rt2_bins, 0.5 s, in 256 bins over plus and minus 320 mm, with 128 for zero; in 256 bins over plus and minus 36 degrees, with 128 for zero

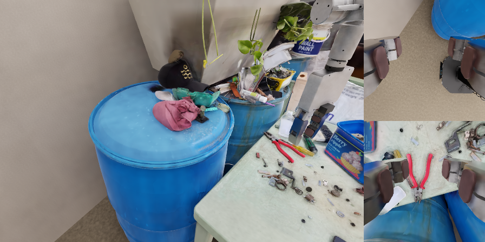R 597 -484 126, 2 -5 -100, -38 92 -5, 76. L 267 511 272, 30 -2 -96, 0 -100 2, 102. Base. Camera 56 -1 578, 83 0 -56, 0 -100 0

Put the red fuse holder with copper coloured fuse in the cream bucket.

0 137 156 109 133 127 58 63 128 128 128 128 128 128 0 128 128 128
